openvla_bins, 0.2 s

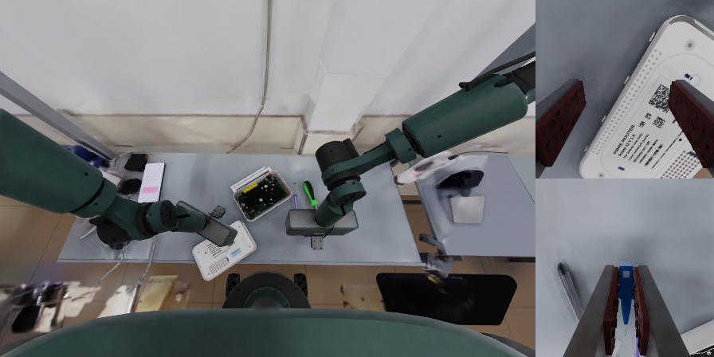R 120 160 533, -3 49 87, -100 -1 -3, 7. L -148 148 561, 8 31 95, 88 42 -21, 49. Base. Head 0 66. Camera 626, 0 -41 -91

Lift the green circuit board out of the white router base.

128 128 128 128 128 128 0 174 88 143 150 136 95 142 128 128 128 128 128
